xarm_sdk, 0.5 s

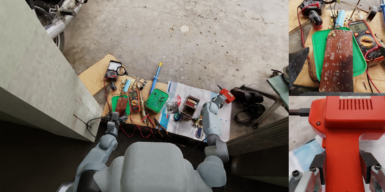R 587 -541 39, 48 -51 -71, -73 -68 0, 41. L 441 222 177, 84 -8 -53, -9 -100 0, 100. Camera 31 17 1516, 36 2 -93, 3 -100 -1
right.set_servo_cartesian([587.5, -541.4, 38.8, -179.9, -44.8, -47.0])
right.set_gripper_position(343)
left.set_servo_cartesian([441.5, 222.1, 177.1, 179.8, -57.8, -4.8])
left.set_gripper_position(842)

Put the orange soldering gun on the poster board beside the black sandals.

right.set_servo_cartesian([587.3, -542.6, 25.5, -180.3, -43.3, -47.2])
right.set_gripper_position(0)
left.set_servo_cartesian([441.6, 222.1, 177.2, 179.7, -57.7, -4.8])
left.set_gripper_position(849)
